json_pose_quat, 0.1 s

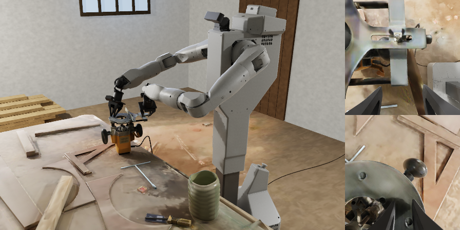R 685 -299 266, 37 37 -85, 71 -70 1, 21. L 490 -209 274, -2 -48 -88, -100 2 2, 49. Camera 1022 1690 990, -33 -88 -34, -94 35 0
{"right": {"position": [0.685, -0.299, 0.266], "rotation": [0.099, -0.887, -0.374, -0.253], "gripper": 0.021}, "left": {"position": [0.490, -0.209, 0.274], "rotation": [0.182, 0.681, -0.689, 0.167], "gripper": 0.049}}

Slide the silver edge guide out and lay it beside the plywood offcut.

{"right": {"position": [0.680, -0.302, 0.261], "rotation": [0.095, -0.891, -0.372, -0.243], "gripper": 0.020}, "left": {"position": [0.497, -0.216, 0.281], "rotation": [0.161, 0.680, -0.697, 0.158], "gripper": 0.050}}
